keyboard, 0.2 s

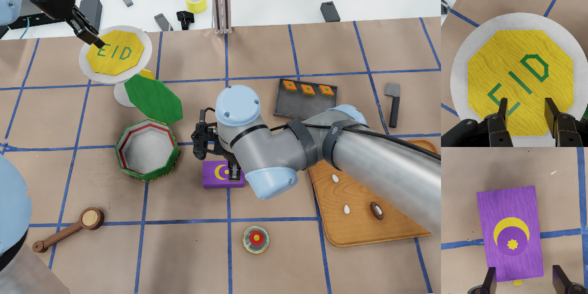R 1 717 269, -2 100 3, 7 -3 100, 59. L -357 547 566, 22 97 13, 52 0 -85, 40. Camera 796, -5 91 41, 100 5 0

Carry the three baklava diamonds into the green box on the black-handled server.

R> d47 r3 w17 i4 e9 j3 x17 L> x1
